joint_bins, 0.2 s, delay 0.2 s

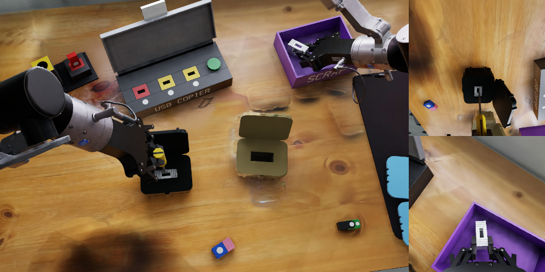R joints 47 42 -53 -65 37 32 35, 594 -216 34, 48 49 -72, 70 -71 -1, 17. L joints -112 50 126 -113 114 -32 32, 355 81 136, 2 -47 -88, 100 5 0, 16. Camera 125 14 812, 36 -2 -93, -5 -100 0

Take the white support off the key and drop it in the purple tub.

127 128 128 127 128 128 127 107 128 128 128 128 128 128 128 0
